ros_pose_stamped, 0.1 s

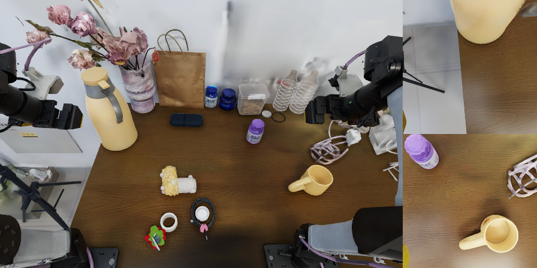R 270 -367 303, 46 -4 -88, -6 -100 1, 94. L 278 353 286, 47 -5 -88, -8 -100 1, 94. Camera -120 -1 698, 65 -4 -76, -3 -100 3
right_pose: {position: {x: 0.2701, y: -0.3671, z: 0.3035}, orientation: {x: 0.970, y: -0.027, z: 0.240, w: 0.012}}
right_gripper: {position: 0.0944}
left_pose: {position: {x: 0.2775, y: 0.3531, z: 0.2858}, orientation: {x: 0.970, y: -0.037, z: 0.241, w: 0.016}}
left_gripper: {position: 0.0944}

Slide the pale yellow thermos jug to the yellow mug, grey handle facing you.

right_pose: {position: {x: 0.2615, y: -0.3951, z: 0.3035}, orientation: {x: 0.967, y: -0.087, z: 0.239, w: 0.021}}
left_pose: {position: {x: 0.3002, y: 0.3605, z: 0.2657}, orientation: {x: 0.939, y: -0.127, z: 0.317, w: 0.047}}
